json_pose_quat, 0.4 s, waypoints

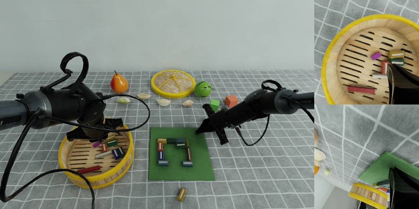R 382 -130 19, 10 60 -79, -89 -30 -34, 0. L 320 197 75, 29 12 -95, 36 -93 -1, 0. Camera 4 27 507, 73 -1 -68, -1 -100 0
{"right": {"position": [0.382, -0.130, 0.019], "rotation": [0.296, -0.796, 0.512, 0.128], "gripper": 0.000}, "left": {"position": [0.320, 0.197, 0.075], "rotation": [0.032, -0.971, -0.181, -0.153], "gripper": 0.000}}

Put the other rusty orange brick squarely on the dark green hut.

{"right": {"position": [0.381, -0.131, 0.017], "rotation": [0.292, -0.798, 0.512, 0.128]}, "left": {"position": [0.291, 0.186, 0.071], "rotation": [0.050, -0.949, -0.175, -0.256]}}
